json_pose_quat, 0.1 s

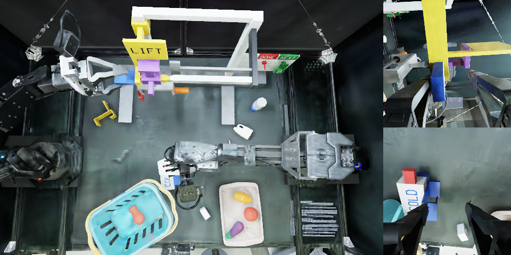R -26 -2 108, -24 -4 -97, 18 -98 -1, 51. L 190 138 394, 17 -99 2, 0 2 100, 49. Camera 1 -1 899, 14 -3 -99, 0 -100 3
{"right": {"position": [-0.026, -0.002, 0.108], "rotation": [0.008, 0.988, 0.088, -0.125], "gripper": 0.051}, "left": {"position": [0.190, 0.138, 0.394], "rotation": [0.711, 0.699, 0.058, 0.059], "gripper": 0.049}}

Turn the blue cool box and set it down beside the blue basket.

{"right": {"position": [-0.036, 0.013, 0.116], "rotation": [0.000, 0.989, 0.071, -0.128], "gripper": 0.052}, "left": {"position": [0.191, 0.138, 0.389], "rotation": [0.705, 0.704, 0.060, 0.058], "gripper": 0.048}}
